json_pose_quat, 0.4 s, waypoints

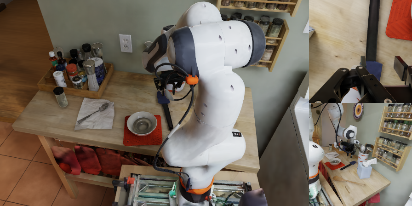R 432 117 144, 0 -1 -100, -25 97 -1, 49. Camera -449 115 964, 70 5 -71, 8 -100 0
{"arm": {"position": [0.432, 0.117, 0.144], "rotation": [0.001, -0.125, 0.992, -0.003], "gripper": 0.049}}

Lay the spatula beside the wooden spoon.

{"arm": {"position": [0.419, 0.115, 0.024], "rotation": [0.002, -0.117, 0.993, 0.002]}}
